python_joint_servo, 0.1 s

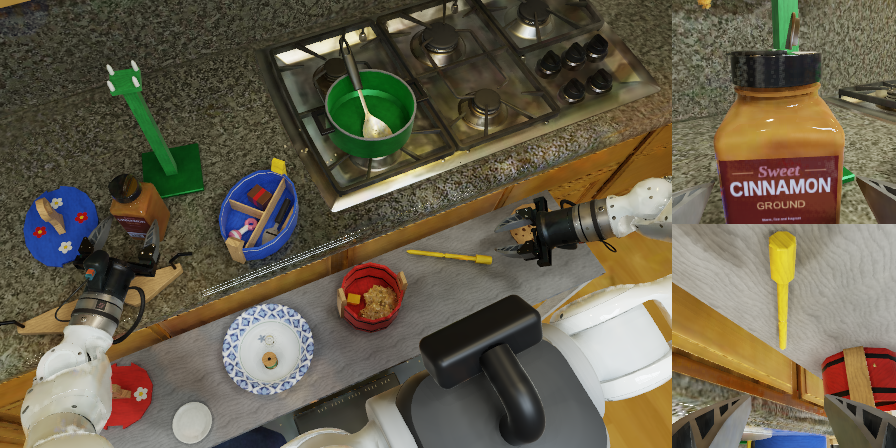R joints 100 -31 -156 -112 -112 31 -37, 271 -316 12, 41 65 -64, -84 54 0, 39. L joints -20 -22 70 -76 -111 -42 -36, 591 354 95, 85 -51 -9, -52 -86 -1, 83. Camera 1 194 977, 42 -20 -89, -43 -90 0
right.servo_j([1.753, -0.540, -2.719, -1.961, -1.962, 0.544, -0.648])
right.gripper.move(0.039)
left.servo_j([-0.349, -0.389, 1.225, -1.320, -1.943, -0.735, -0.623])
left.gripper.move(0.083)

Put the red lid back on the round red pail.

right.gripper.move(0.040)
left.servo_j([-0.579, -0.257, 1.361, -1.327, -1.737, -0.630, -0.694])
left.gripper.move(0.084)
